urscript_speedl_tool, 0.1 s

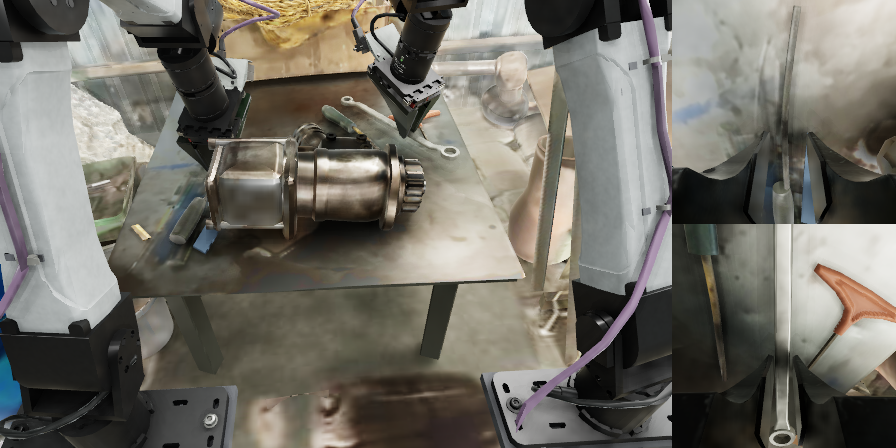R 107 394 650, -18 93 31, 78 -6 62, 16. L -186 404 565, 7 95 32, 98 0 -21, 32. Camera 428, -2 69 73, 100 2 0

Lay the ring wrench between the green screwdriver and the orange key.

speedl(in_tool([-0.016, -0.004, 0.017, -0.03, 0.03, -0.02]), a=5) # right
rq_move(255) # right
speedl(in_tool([0.000, 0.000, 0.000, 0.00, 0.00, 0.00]), a=5) # left
rq_move(162) # left
